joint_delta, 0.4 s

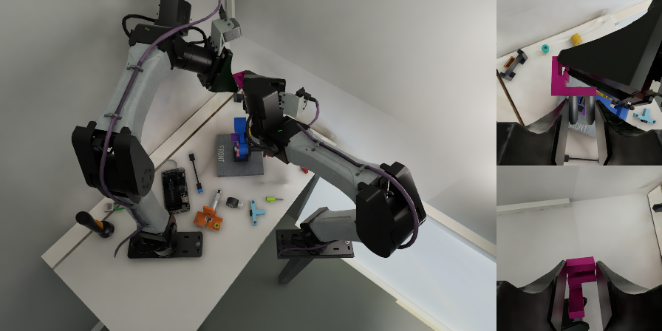R joints 37 70 46 6 40 101, 364 -30 258, 97 -6 -24, -24 0 -97, 32. L joints -12 94 96 -57 48 34, 340 16 273, 22 -81 -54, -92 -37 17, 27. Camera -192 -8 837, 47 -2 -88, -2 -100 1

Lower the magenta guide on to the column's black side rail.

R498499500501497499485 L500496494511496495487
